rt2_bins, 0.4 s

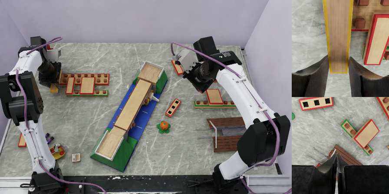R 325 -224 202, 36 14 -92, 72 -67 18, 0. L 442 385 53, 27 -1 -96, -2 -100 1, 31. Camera -189 9 974, 52 -4 -85, -2 -100 3

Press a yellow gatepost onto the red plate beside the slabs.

0 128 128 128 128 128 128 255 128 128 124 126 128 130 255
